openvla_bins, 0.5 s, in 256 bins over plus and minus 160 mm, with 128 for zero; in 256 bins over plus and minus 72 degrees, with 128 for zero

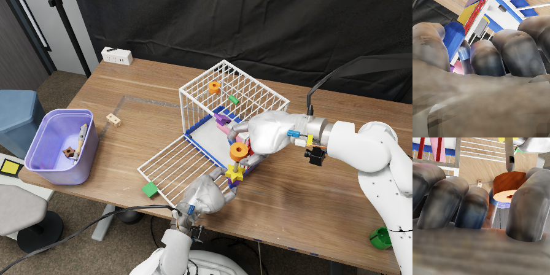R 85 38 702, -48 65 59, 32 75 -57, 41, tips -49 -145 219, -53 -207 221, -19 -163 137, 1 -168 131, 22 -172 125. L 77 138 829, 86 2 51, -32 -75 57, 21, tips -40 146 213, -42 192 217, -11 152 137, 10 155 132, 31 158 127. Camera 880, 0 -60 -80

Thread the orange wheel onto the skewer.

128 139 142 128 128 128 56 128 128 128 128 128 128 128 128 128 128 128 128 128 128 128 128 128 128 128 128 128 7 128 128 128 128 128 128 128 128 128 128 128 128 128 128 128
